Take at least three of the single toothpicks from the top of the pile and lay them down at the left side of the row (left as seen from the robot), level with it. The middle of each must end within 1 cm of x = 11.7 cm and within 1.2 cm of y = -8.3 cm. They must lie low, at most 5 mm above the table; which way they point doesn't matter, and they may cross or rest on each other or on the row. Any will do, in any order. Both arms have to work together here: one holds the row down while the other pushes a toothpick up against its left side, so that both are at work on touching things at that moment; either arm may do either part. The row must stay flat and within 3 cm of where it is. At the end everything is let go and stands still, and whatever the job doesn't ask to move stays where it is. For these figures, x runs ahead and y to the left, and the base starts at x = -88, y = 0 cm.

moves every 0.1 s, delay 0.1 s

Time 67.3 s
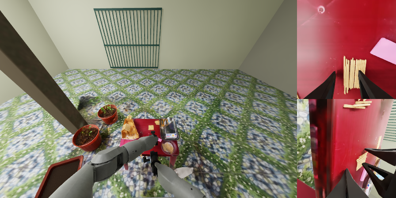C539 R509742332492561579493421561000e578652222 L509742352499597526600502494041e444631275 E500540

R497475515506500500500
R499479515506500500500
R499481515507500501500
R500483515506500500500e498500500
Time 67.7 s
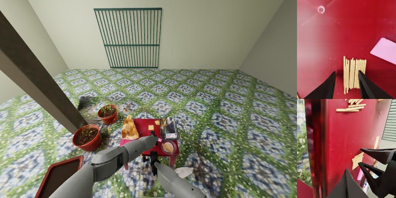C539 R509739332492561579493421561000e579652222 L509742352499597526600502494041e444631275 E500540

R499483515506500500500
R498483515506500501500
R497483515506500501500
R498487511504500501500
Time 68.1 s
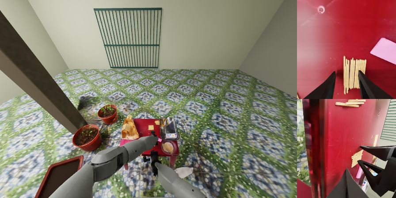C539 R510739333492559580492420559000e579652221 L509742352499597526600502494041e444631275 E500540

R500490509
R500494506
R499497502
hold
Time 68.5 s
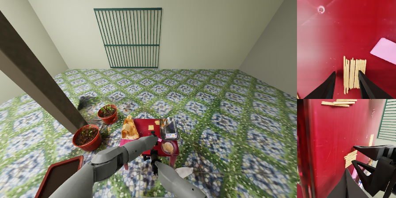C539 R510736335492557582493418557000e579652221 L509742352499597526600502494041e444631275 E500540

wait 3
R498501503
R496502505501499500500
R494503506
R495504507501499501500
